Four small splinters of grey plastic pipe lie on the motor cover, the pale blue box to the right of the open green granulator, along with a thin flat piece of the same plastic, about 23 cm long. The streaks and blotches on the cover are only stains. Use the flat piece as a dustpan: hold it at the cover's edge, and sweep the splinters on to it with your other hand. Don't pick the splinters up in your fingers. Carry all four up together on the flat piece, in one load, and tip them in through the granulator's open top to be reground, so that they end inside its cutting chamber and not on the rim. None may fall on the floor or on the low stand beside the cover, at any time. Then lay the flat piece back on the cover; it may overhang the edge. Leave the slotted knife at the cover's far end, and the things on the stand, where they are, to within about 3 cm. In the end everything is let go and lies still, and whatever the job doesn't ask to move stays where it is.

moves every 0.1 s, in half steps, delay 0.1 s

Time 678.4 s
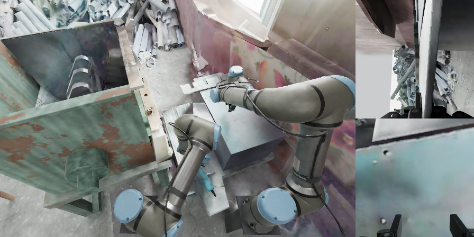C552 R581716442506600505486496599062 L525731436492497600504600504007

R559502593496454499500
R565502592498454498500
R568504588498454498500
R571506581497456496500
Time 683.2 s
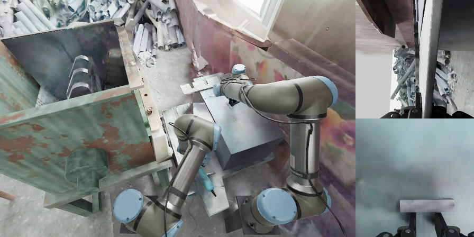C552 R591726459507600504461499592026 L525731436492497600504600504007

R472498488502506500500
R468498488
R470498488
R472498488
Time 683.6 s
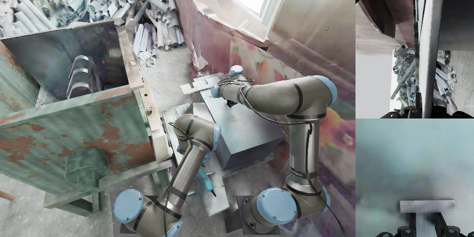C552 R587726456507600504465498594026 L525731436492497600504600504007

R470498488
R470498488
R470498488
R470498488
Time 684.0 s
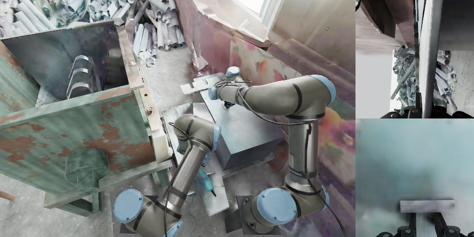C552 R582727454507600504465498594026 L525731436492497600504600504007

R470498488
R470498488
R470498488
R470498488
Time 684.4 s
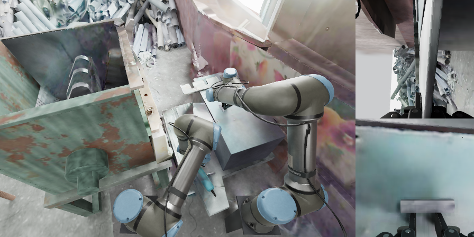C552 R578727452507600504465498594026 L525731436492497600504600504007

R470498488
R470498488
R470498488
R470500488
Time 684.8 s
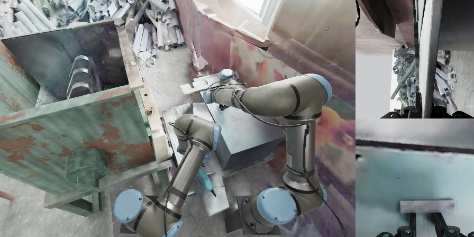C552 R572727450507600504465498594026 L525731436492497600504600504007

R470500488
R470498488
R470498488
R470498488
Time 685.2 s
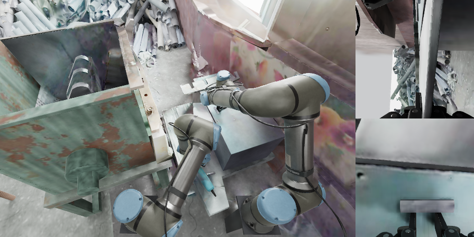C552 R567728448507600504465498594026 L525731436492497600504600504007

R470500486
R470498486
R470498488
R470498488
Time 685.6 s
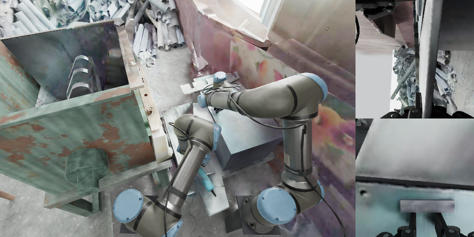C552 R562728445507600504465498594026 L525731436492497600504600504007

R470498488
R470498488
R470498488
R470500488
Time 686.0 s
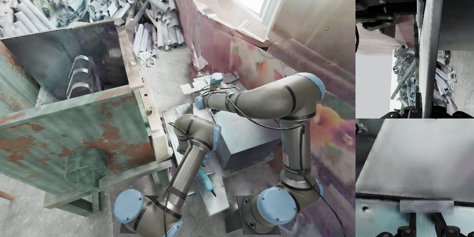C552 R557729443507600504465498594026 L525731436492497600504600504007

R470500486
R470500488
R472498488
R481498492
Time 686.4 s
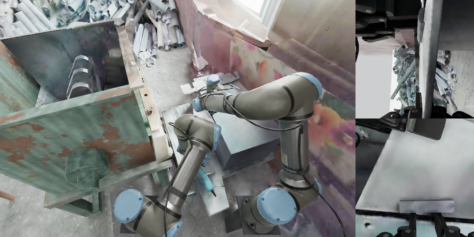C552 R551729441507600504465498594026 L525731436492497600504600504007

R483496492
R481498492500502500500
R481498491
R485498492502508500500
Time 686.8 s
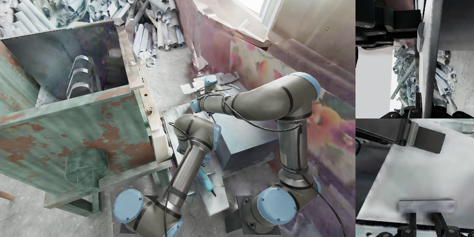C552 R548729439507600504465498594026 L525731436492497600504600504007

R487498492502512502500
R496488497502510502500
R504478499
R504468501
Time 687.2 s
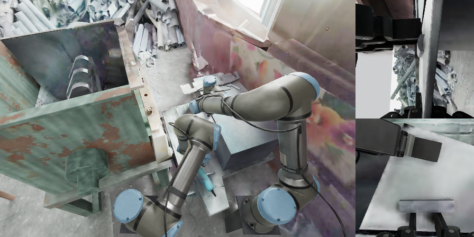C552 R546729438507600505471497596026 L525731436492497600504600504007

R500466500
R498466500
R498466498
R496476501
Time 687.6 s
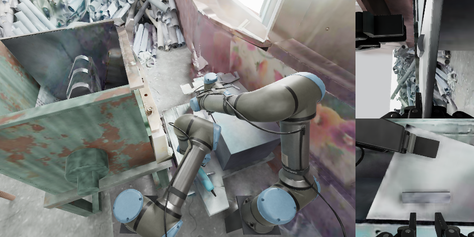C552 R547724438507600505470498596026 L525731436492497600504600504007

R496486501
R496496501
hold
hold
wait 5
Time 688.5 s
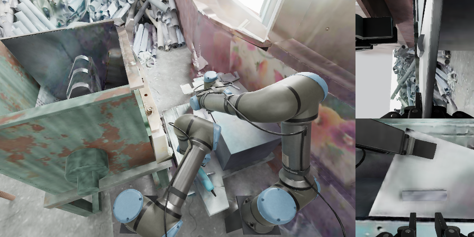C552 R547721438506600505470497595026 L525731436492497600504600504007

R518498514
R567494551
R642488598500496500500
R717486628498492500500
R774484629498490500500
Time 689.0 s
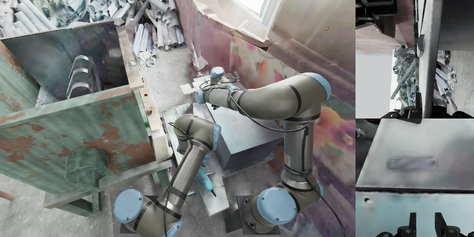C552 R562720449506600505469497595026 L525731436492497600504600504007

R690492579
R702492562500496498500
R710492548498494498500
R763488549500494498500
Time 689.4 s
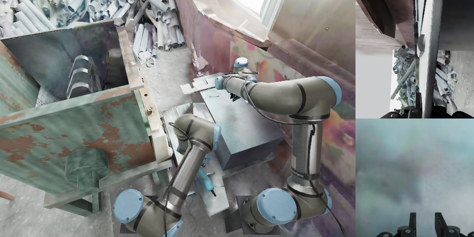C552 R601717465506600505465497594026 L525731436492497600504600504007

R677496523
R581500505
R520504501
R502504498
